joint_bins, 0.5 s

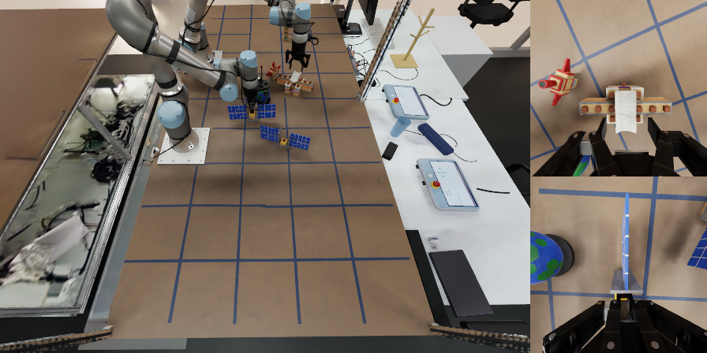R joints 98 -91 134 -133 -90 6, 357 -190 81, 0 0 -100, 4 -100 0, 13. L joints -105 -119 -83 -67 90 -83, 615 68 151, 1 1 -100, 92 -38 1, 68. Camera 434 -1131 991, -1 49 -87, 100 -1 -1

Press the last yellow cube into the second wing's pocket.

128 129 128 127 128 128 0 128 128 128 128 128 128 196
